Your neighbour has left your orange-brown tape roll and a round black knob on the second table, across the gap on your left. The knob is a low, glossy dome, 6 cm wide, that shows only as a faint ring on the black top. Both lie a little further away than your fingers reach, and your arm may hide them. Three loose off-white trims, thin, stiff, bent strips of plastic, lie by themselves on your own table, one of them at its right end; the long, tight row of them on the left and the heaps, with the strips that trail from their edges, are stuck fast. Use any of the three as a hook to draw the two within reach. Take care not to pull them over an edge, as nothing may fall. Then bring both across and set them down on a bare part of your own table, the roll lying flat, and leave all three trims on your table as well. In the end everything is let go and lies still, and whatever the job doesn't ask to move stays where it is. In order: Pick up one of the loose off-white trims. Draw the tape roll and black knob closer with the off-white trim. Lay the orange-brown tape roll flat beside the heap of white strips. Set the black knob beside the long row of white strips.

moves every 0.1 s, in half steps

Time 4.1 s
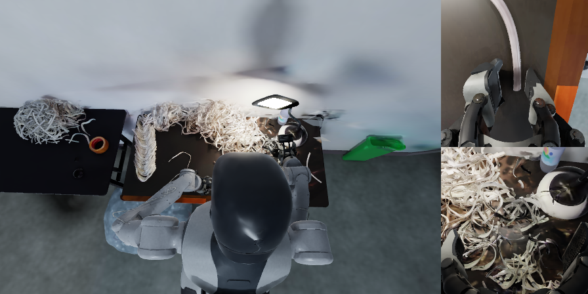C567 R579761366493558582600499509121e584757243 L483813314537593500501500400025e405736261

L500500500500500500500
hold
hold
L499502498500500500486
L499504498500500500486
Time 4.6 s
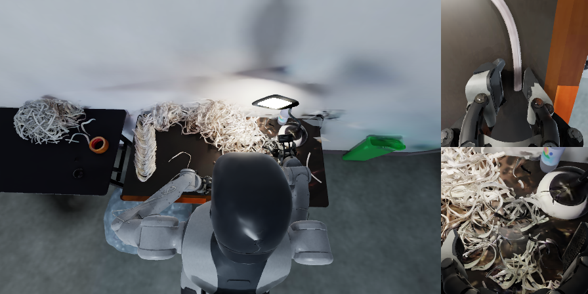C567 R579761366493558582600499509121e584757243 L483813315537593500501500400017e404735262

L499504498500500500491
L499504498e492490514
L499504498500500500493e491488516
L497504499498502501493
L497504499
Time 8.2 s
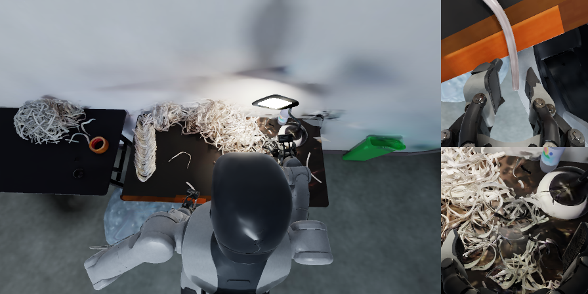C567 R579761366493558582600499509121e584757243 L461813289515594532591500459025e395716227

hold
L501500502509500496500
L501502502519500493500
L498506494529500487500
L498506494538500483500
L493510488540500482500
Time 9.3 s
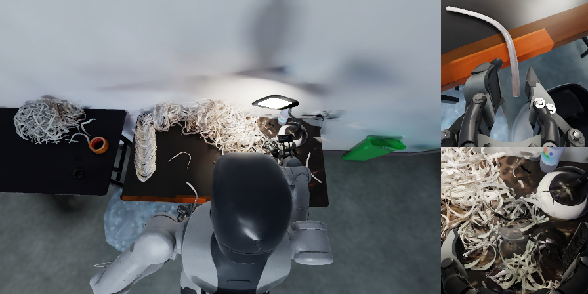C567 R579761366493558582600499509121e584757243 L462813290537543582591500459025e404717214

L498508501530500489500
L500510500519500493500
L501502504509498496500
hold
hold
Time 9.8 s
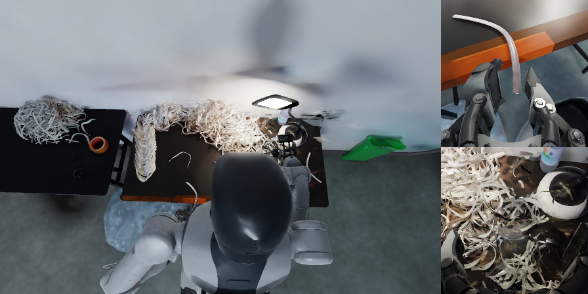C567 R579761366493558582600499509121e584757243 L462814290539531587591501459025e409723213

hold
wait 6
L501500502500500500488
L501500504500500500488
L501500504500500500479
L501500502500500500484
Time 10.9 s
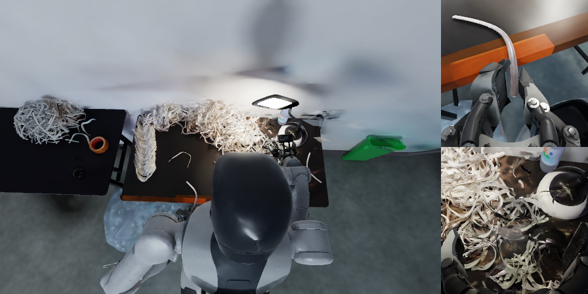C567 R579761366493558582600499509121e584757243 L462814291539531587591500459009e409723213

L500500500500500500492
L500500500500500500492
L500500500500500500492
L494480502
L489458504
L472430506
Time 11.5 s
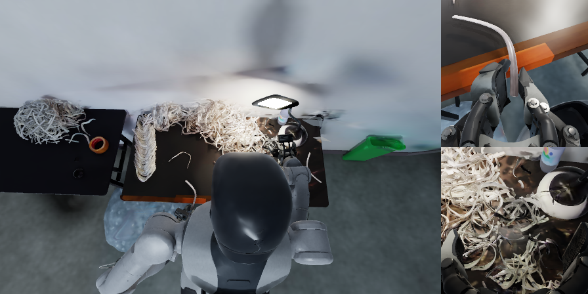C567 R579761366493558582600499509121e584757243 L460807292538531587592500460009e406718213

L461410511498498501492
L429420527496486500492
L404438541495476498492
L388458549496472500492e483448494
L383470552494468500492e494462490
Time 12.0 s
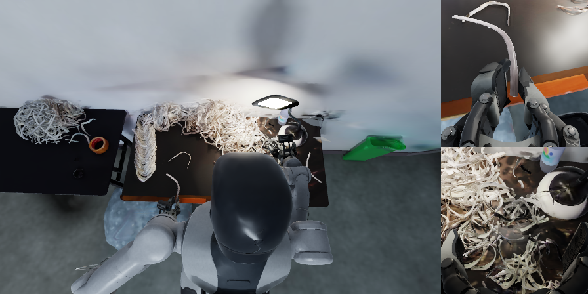C567 R579761366493558582600499509121e584757243 L438792302521534591598497478009e396702213

L377476554494466502492
L380474557496468500492
L380474557496468500492
L380472557494468502492
L380472557494468500492e508500488
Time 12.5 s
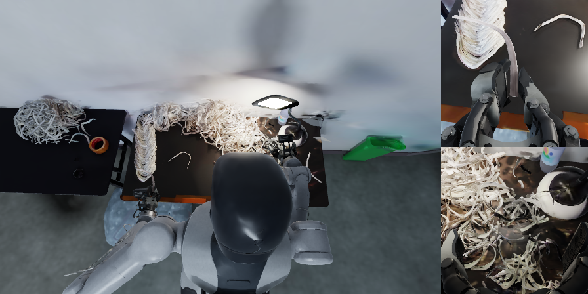C567 R579761366493558582600499509121e584757243 L406786316492541591599496510009e395698213

L381470559496468500492e511512489
L377468560498464501492
L378468562498466501492
L378470562496468501492
L376468563496468501492
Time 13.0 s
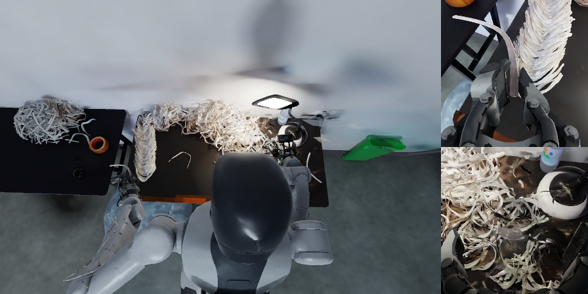C567 R579761366493558582600499509121e584757243 L375781330465546581591497541008e395702216

L379466564496466501492e490540540
L376466563496466501492e489544549
L386466561498470501492
L393468556498472501492
L424478542498480501492
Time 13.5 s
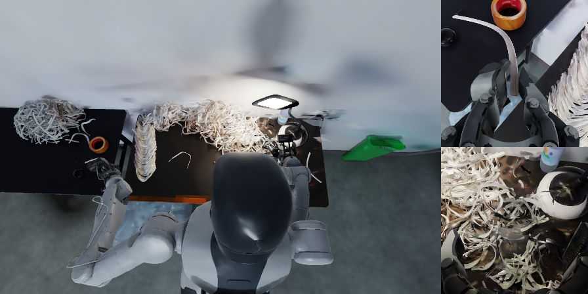C567 R579761366493558582600499509121e584757243 L346774343444550566576499565008e391709228

L449484530498486501492
L475494514500494500492
L491494505
hold
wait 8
L484514502496498501492
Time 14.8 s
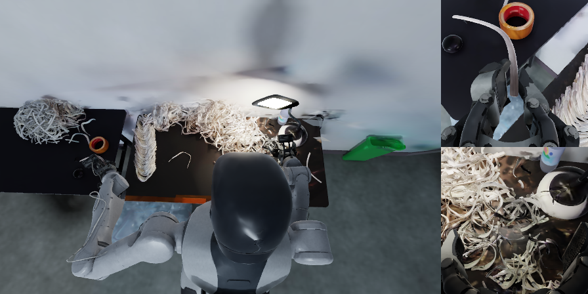C567 R579761366493558582600499509121e584757243 L341774346441550563573500568008e389710234

L468526501494498500492
L441544503489496500492
L418562504483494500492
L405568504481492501492
L404566507481492501492
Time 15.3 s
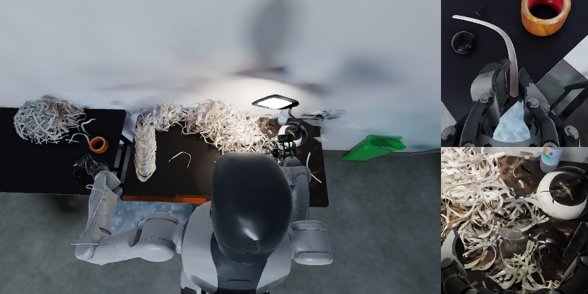C567 R579761366493558582600499509121e584757243 L323789346439558554570509570008e388713247

L411562509483494500492
L417556508485492499492
L440542506491492499492
L462524508496494500492
L482510505
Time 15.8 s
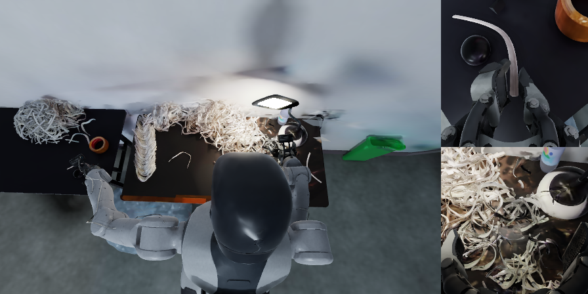C567 R579761366493558582600499509121e584757243 L307800346436563545567516572008e392721265

L495502504
hold
hold
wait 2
L503514503
L502528506499498498492
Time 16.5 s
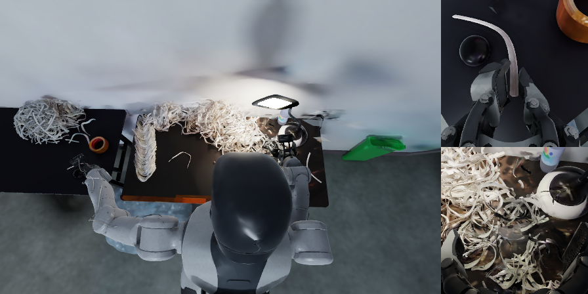C567 R579761366493558582600499509121e584757243 L307802347437563544567516572008e393722268

L502532506499496498492
L501528508500494500492
L500518504
L501508504
L497498497501492502492
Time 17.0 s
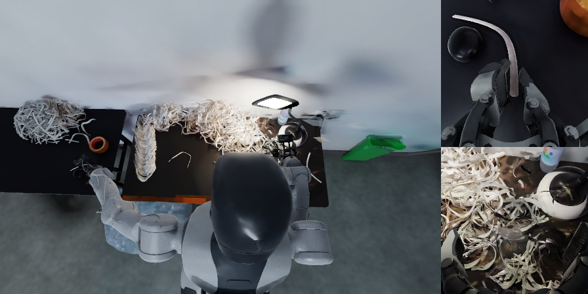C567 R579761366493558582600499509121e584757243 L307807347435564541564517575008e398724276

L497498493500486500492
L501500491502482499492
L499500487500476500492
L503502486500470500492
L505498485502464499492
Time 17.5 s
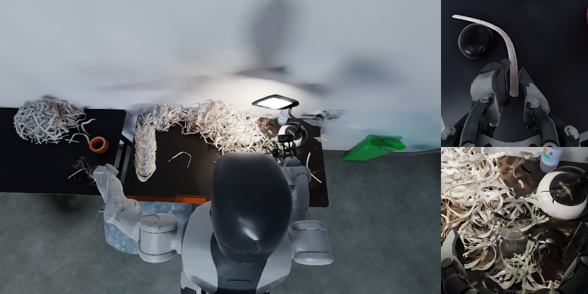C567 R579761366493558582600499509121e584757243 L306807343427563525545518587008e400725278

L512500482504464499492
L518500485502464499492
L529500491502466499492
L536498499502468499492
L545500504502474499492
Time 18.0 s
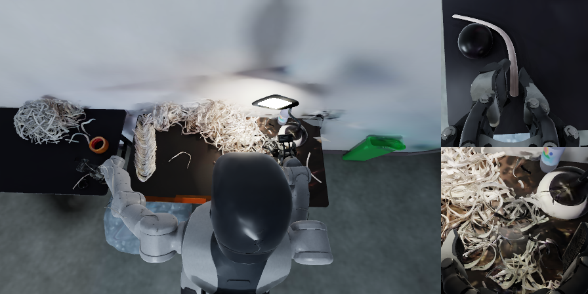C567 R579761366493558582600499509121e584757243 L312807338423563500515518597008e405727284

L549498511502478499492
L550500519502482499492
L551498526504486499492
L542500520502490499492e523510515
L531498518503494501492
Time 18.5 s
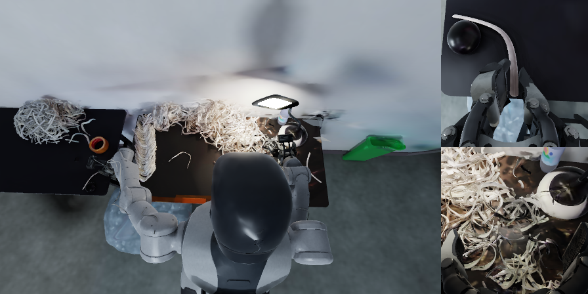C567 R579761366493558582600499509121e584757243 L323807342423562490502518598008e410729289

L523502510502494499492
L517506506503496497492
L508504503
hold
hold
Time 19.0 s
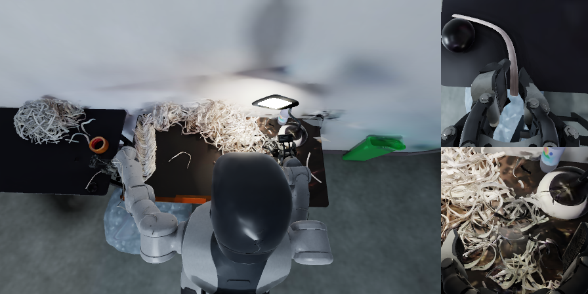C567 R579761366493558582600499509121e584757243 L326807343423563489500517599008e413731290

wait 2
L494476507
L489452511
L497438531518504495492
L505434547529510493492
L507430557538518494492
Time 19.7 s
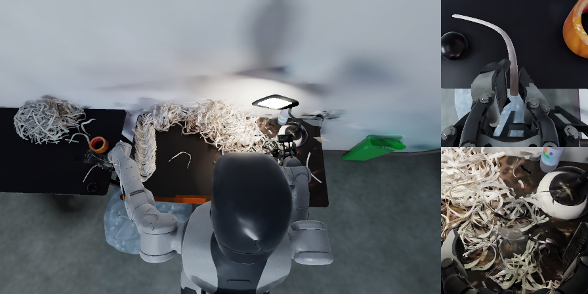C567 R579761366493558582600499509121e584757243 L326794352426567503507503600008e414736283

L514434565547522493492
L517440562547522493492e533534470
L520442563546522491492e542532486
L524452562548518486492
L518452564550520489492
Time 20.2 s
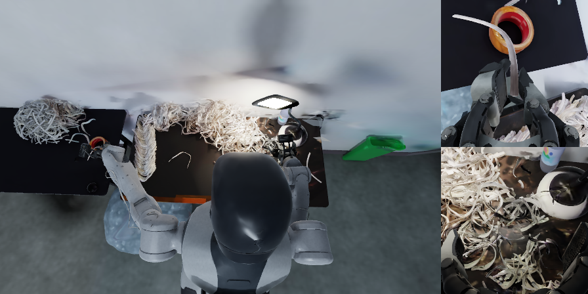C567 R579761366493558582600499509121e584757243 L332778371437561548527459587008e419742277

L516466564546520491492
L514480559541518491492
L510490543531512492492
L504498528519506495492
L501500515509502496492
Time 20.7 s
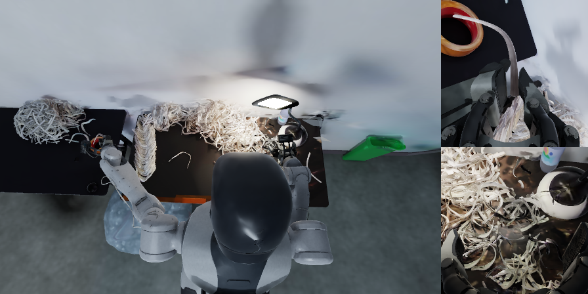C567 R579761366493558582600499509121e584757243 L335774383448547571534435568008e421742279

hold
hold
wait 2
L501516491
L500534483
L502552471498502501492
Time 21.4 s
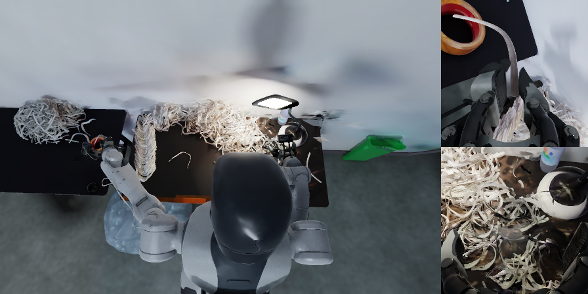C567 R579761366493558582600499509121e584757243 L335778382448546572534434567008e422743277

L503554464
L505538457
L509520456
L509504458
L509502456
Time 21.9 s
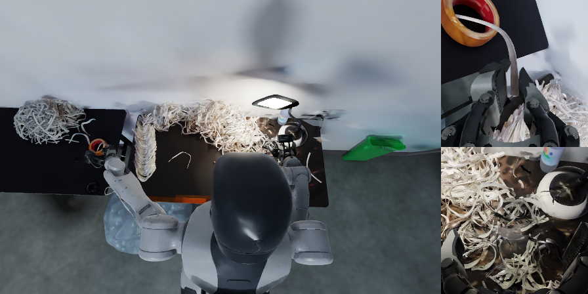C567 R579761366493558582600499509121e584757243 L337784372448546572534434567008e425747269

L510502453
L509502451
L513502439
L516502425
L518504418
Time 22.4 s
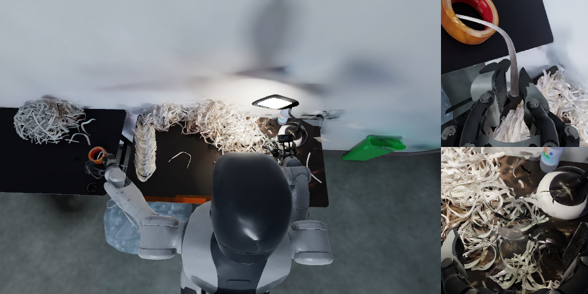C567 R579761366493558582600499509121e584757243 L341784357448546572534434567008e431750257

L517502416
L518500418
L517502416
L515502432
L511502446
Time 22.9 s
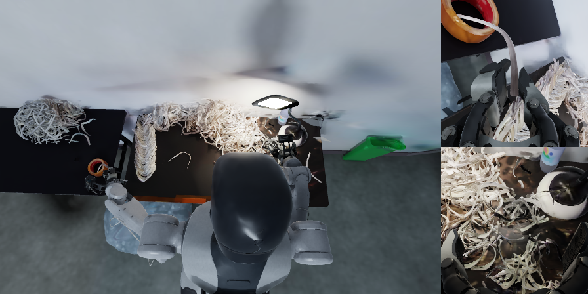C567 R579761366493558582600499509121e584757243 L345784339448547572534434567008e439752243

L507500474
L502500489
hold
Le507502506
Le507502506
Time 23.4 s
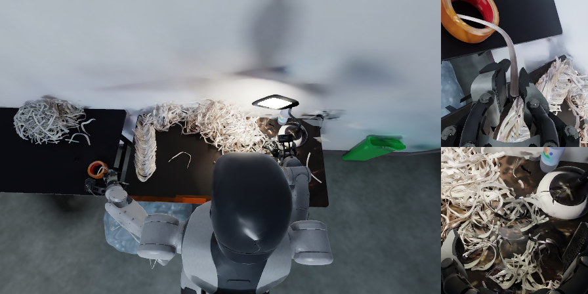C567 R579761366493558582600499509121e584757243 L345784336448547572534434567008e440752241

hold
hold
hold
hold
hold
hold
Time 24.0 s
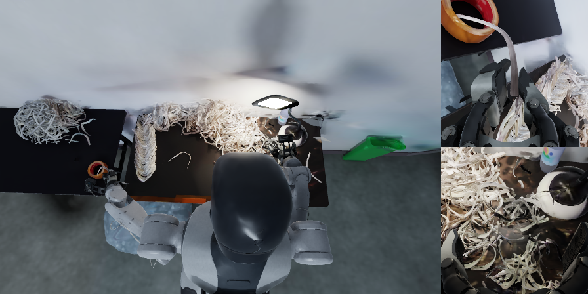C567 R579761366493558582600499509121e584757243 L345784336448547572534434567008e440752242

hold
L498486511
L496472523
L495442526
L499426520
L525438510501512508492
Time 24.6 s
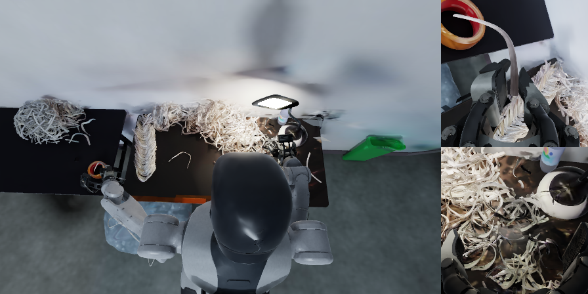C567 R579761366493558582600499509121e584757243 L346772340449546573536434567008e439751242

L552460501499522513492
L593500486493534520492
L622518483493544526492
L633532477491546527492
L633530479492546529492
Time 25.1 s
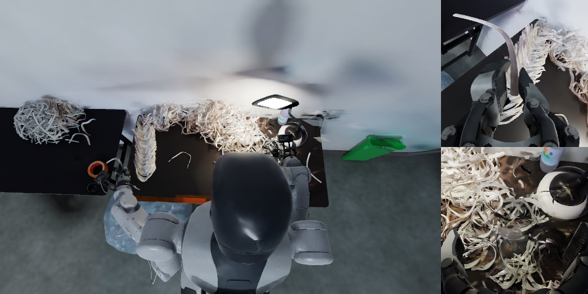C567 R579761366493558582600499509121e584757243 L373772338468540586571449549008e446747226

L635530478492548529492
L637530477491548527492
L635528478491546527492e529468448
L636526480492548529492e523468455
L634526481494548528492
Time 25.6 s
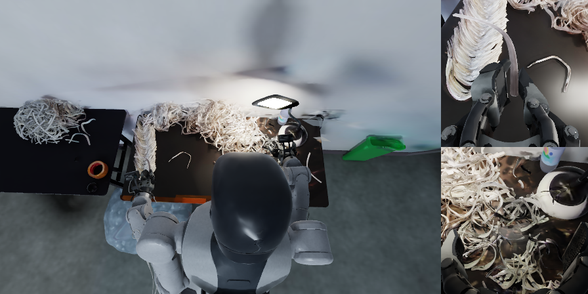C567 R579761366493558582600499509121e584757243 L408778334498541591596476513008e453739211

L636526480493548526492
L638526479491548527492
L638522481494548528492
L638522481493550526492
L640524480493550526492
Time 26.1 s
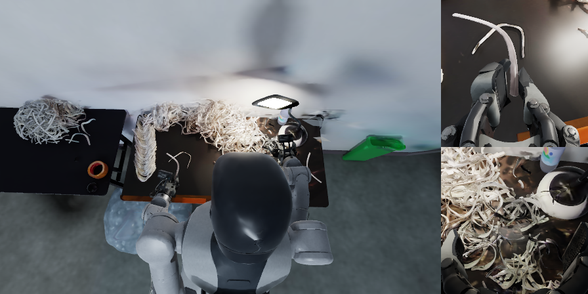C567 R579761366493558582600499509121e584757243 L443785329525551583595502470008e452733204

L635534482495544526492
L632548481495540521492
L608570484497524510492
L583588487499510503492
L556578489
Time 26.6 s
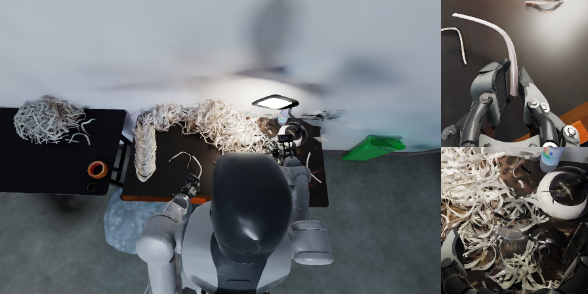C567 R579761366493558582600499509121e584757243 L469801326535557575585514449008e449734205

L536556495
L516538498
L507530497
L504516499499502498532
L502506499500502500532
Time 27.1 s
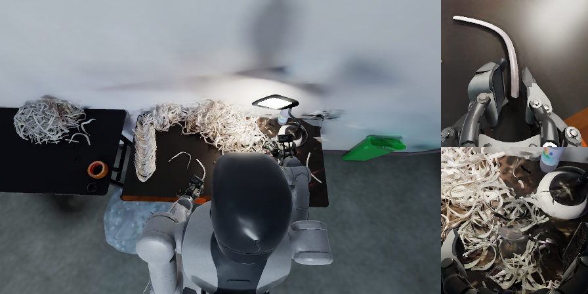C567 R579761366493558582600499509121e584757243 L473808325536557574585513449024e449736207

L500502500500500500524
L502502499500500500507
hold
hold
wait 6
L492476501500498500500
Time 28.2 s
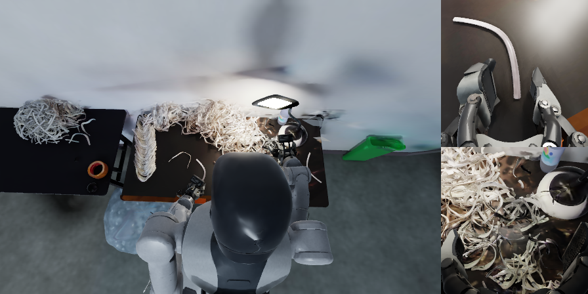C567 R579761366493558582600499509121e584757243 L473808325536557574585513449039e450736207

L485452501
L465420505499492498500
L450398504499488498500
L415418507500478500540
L388452504499472498540
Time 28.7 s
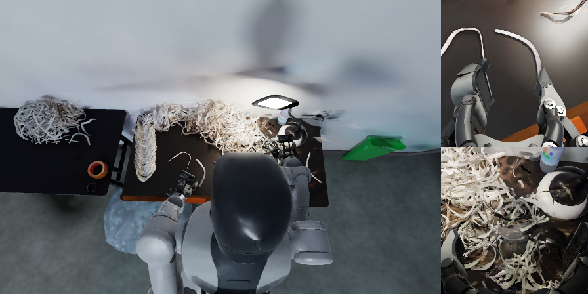C567 R579761366493558582600499509121e584757243 L459789327529556578591511459061e451732203

L366484502497468497540
L354498505497464497540
L350506506497464499537
L350506506497464499523
L352504506497462497509
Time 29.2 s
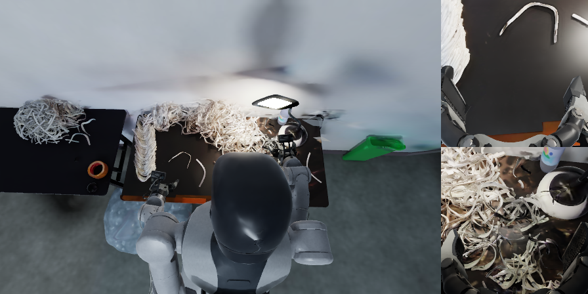C567 R579761366493558582600499509121e584757243 L423789328505558581599506489119e451735206

L353502507497462497500
L353502507497464497500
L353502507499466498500
L353502507499464498500
L352504506497464497500
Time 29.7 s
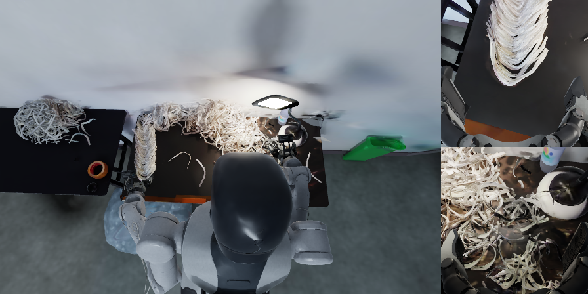C567 R579761366493558582600499509121e584757243 L385790330480560577597503522119e444743217

L353500507499464496500
L353500507499464496500
L357502508499464496500
L355500509499464496500
L358502510498466494500
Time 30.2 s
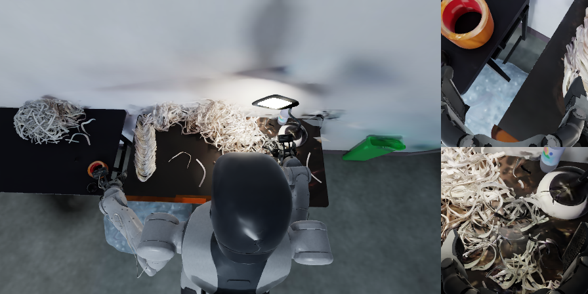C567 R579761366493558582600499509121e584757243 L347791331459563566585501553119e430747234

L356504510499466496500
L381514518499474496500
L405522526501482497500
L441528529501490497500
L470532527
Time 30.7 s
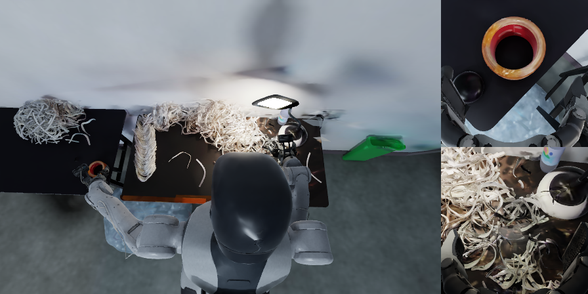C567 R579761366493558582600499509121e584757243 L322796337449564557574499567119e416744251

L489520515
L498506505
hold
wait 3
L489510511
L478518521
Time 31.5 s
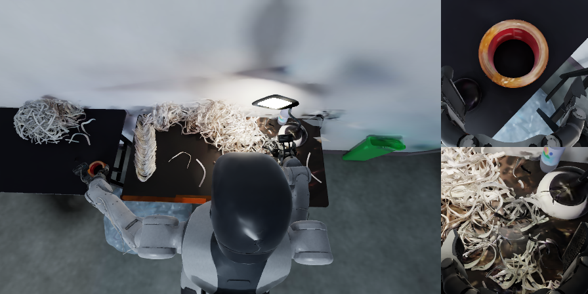C567 R579761366493558582600499509121e584757243 L320799339449564557574499567119e413742256

L471524530
L469528536500500500500
L476528526
L486526518
L494526511
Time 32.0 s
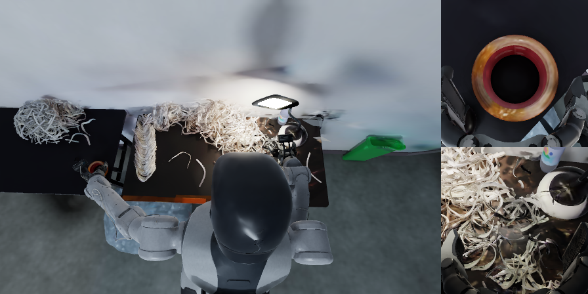C567 R579761366493558582600499509121e584757243 L314806346449564557574499567119e407737267

L495524508
L497514503500500500460
L499504503500500500460
L500500500500500500460
L500500500500500500460
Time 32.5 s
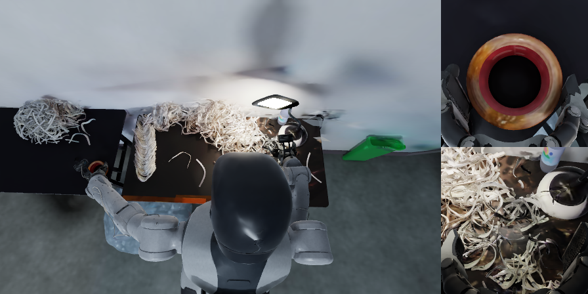C567 R579761366493558582600499509121e584757243 L313808346449564557574499567109e406735270

L500500500500500500460
L503476501
L504452500
L503440501
L504446499
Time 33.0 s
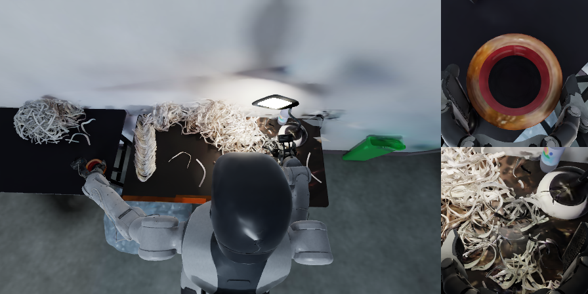C567 R579761366493558582600499509121e584757243 L314800347449565557575499567109e408738265

L502470499
L499490498
hold
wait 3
L522492496500504500490
L545484494500508500490
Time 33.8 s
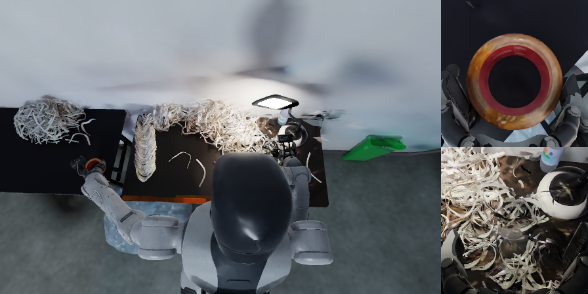C567 R579761366493558582600499509121e584757243 L317796346450564558576499565109e411740260

L583474487500512500490
L614468484500516500490
L630476482501518502490
L633486479499518503490
L635498478498520501490
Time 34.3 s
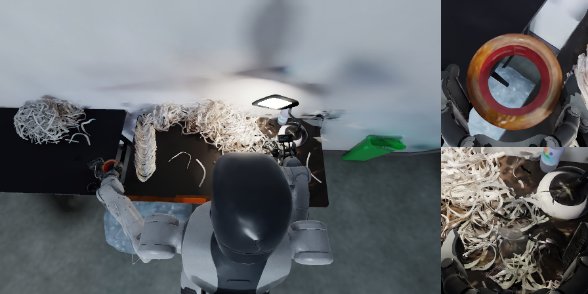C567 R579761366493558582600499509121e584757243 L348790342459564565585500553109e427748242

L637500482500520500490
L638502481500520500490
L640502480500520500490
L638502481500520500490
L639502483500520500490
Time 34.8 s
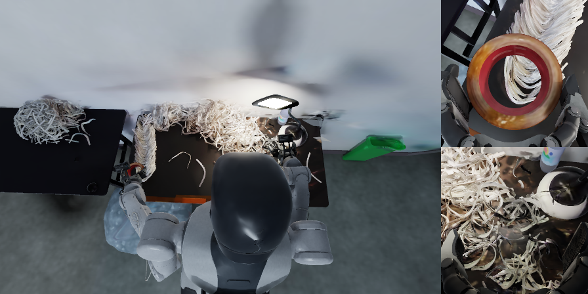C567 R579761366493558582600499509121e584757243 L383790337471564571592500538109e444747226

L639502483500520500490
L640502480499520498490e569476450
L640500480499520498490e562470450
L641500482501518497490
L641508482499518498490
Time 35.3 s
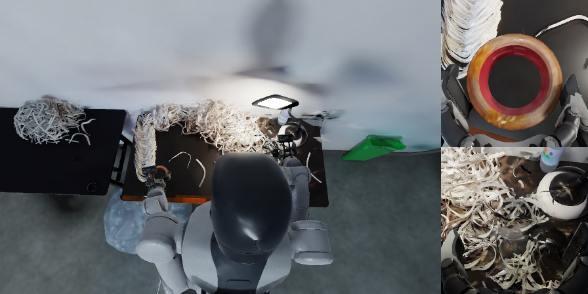C567 R579761366493558582600499509121e584757243 L418791333483564575598500522109e458741213

L638516481499518498490e518462452
L610542485501514497490e495472465
L585568487500510500490
L553572488
L536560495e482506505
